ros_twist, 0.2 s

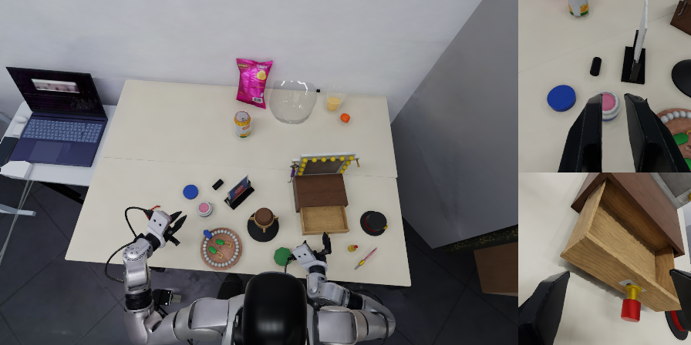R 233 -143 74, 91 -3 -41, 28 -69 67, 75. L 257 284 173, 77 -47 -42, -52 -85 0, 16. Camera 56 42 1001, 40 2 -92, 7 -100 1

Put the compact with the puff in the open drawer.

right_twist: {linear: {x: 0.045, y: 0.107, z: -0.003}, angular: {x: 0.10, y: 0.47, z: 0.52}}
right_gripper: {position: 0.076}
left_twist: {linear: {x: 0.000, y: 0.000, z: 0.000}, angular: {x: 0.00, y: 0.00, z: 0.00}}
left_gripper: {position: 0.017}
